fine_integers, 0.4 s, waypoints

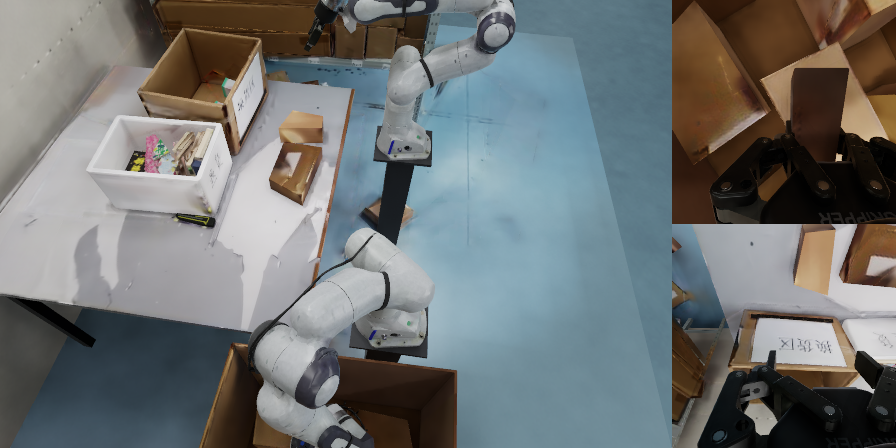R 349 -440 401, 49 1 -87, -2 100 0, 88. L 86 814 -255, -22 13 -97, 51 86 0, 44. Camera 59 884 1256, 8 -55 -83, -99 -14 0
34897,-44035,40058,-222,26277,117,8810,8554,81374,-25534,-7632,-27837,-935,4369

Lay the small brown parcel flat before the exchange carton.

34898,-44033,40058,-221,26276,118,8817,10536,79283,-8766,-6944,-28192,1500,402
